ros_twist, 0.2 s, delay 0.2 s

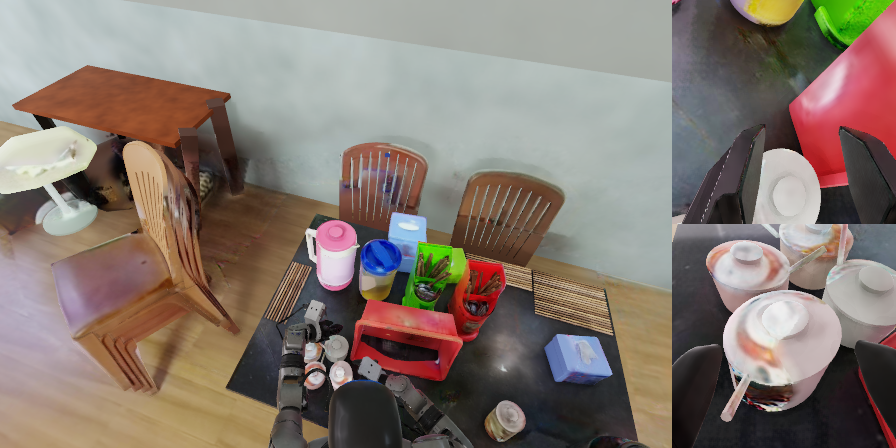R 257 -11 78, 39 80 -46, 90 -44 0, 75. L 395 30 121, 45 -72 -53, -54 -69 47, 41. Camera -111 69 1151, 67 -4 -74, -4 -100 2

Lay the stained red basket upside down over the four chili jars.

right_twist: {linear: {x: -0.027, y: -0.246, z: 0.045}, angular: {x: 0.26, y: 0.30, z: -0.37}}
right_gripper: {position: 0.048}
left_twist: {linear: {x: 0.007, y: -0.018, z: -0.007}, angular: {x: -0.30, y: 0.29, z: 0.26}}
left_gripper: {position: 0.024}
